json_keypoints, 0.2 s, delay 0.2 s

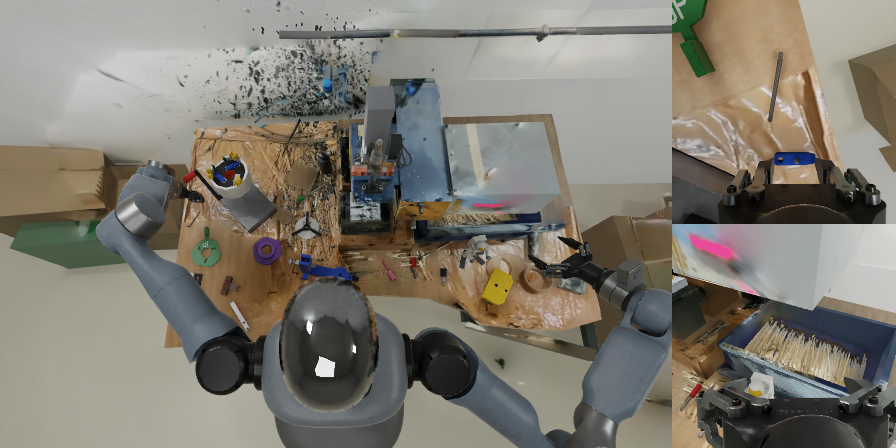R 294 -572 282, 70 40 -60, 49 -87 -2, 103. L 583 508 10, 26 -7 -96, 29 96 0, 45. Camera -16 -15 1283, 36 1 -93, -1 -100 -1
{"right": {"points": [210.2, -620.1, 354.2, 263.7, -518.6, 283.2, 323.5, -626.3, 281.3]}, "left": {"points": [551.6, 517.0, 125.3, 592.1, 539.0, 9.9, 573.3, 477.2, 9.6]}}

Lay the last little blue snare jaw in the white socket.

{"right": {"points": [209.7, -615.5, 353.4, 263.0, -513.7, 282.7, 323.6, -620.9, 281.4]}, "left": {"points": [549.7, 516.1, 128.0, 587.2, 529.3, 12.1, 572.7, 481.8, 12.7]}}
